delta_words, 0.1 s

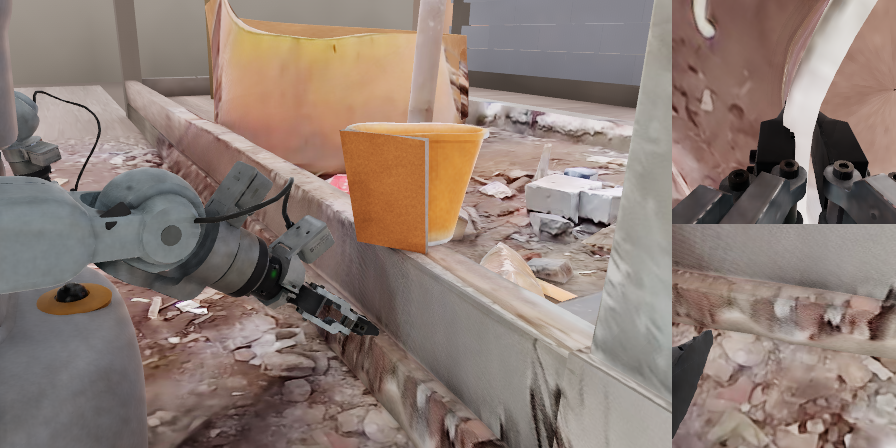R 23 337 626, 66 59 46, 58 0 -82, 92. L -586 444 1133, 13 98 18, -53 22 -82, 9. Camera 611, 0 32 95, 100 -1 0

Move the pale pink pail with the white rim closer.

L right 6 up 15 away 3 tipaway 0 close 9
